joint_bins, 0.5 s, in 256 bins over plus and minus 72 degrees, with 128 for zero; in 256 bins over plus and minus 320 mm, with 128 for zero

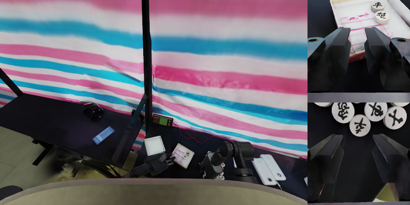R joints -94 93 90 -105 -3 99 79, 367 -287 39, 1 0 -100, -98 -18 -1, 33. L joints -86 -111 137 -53 28 9 -10, 472 -113 44, 50 -69 -53, -81 -59 0, 16. Torso joints 278. Base. Camera 116 0 883, 71 0 -70, 0 -100 0

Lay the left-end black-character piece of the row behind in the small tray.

128 127 129 136 128 121 128 118 128 128 128 128 128 128 128 52 128 128 128 128
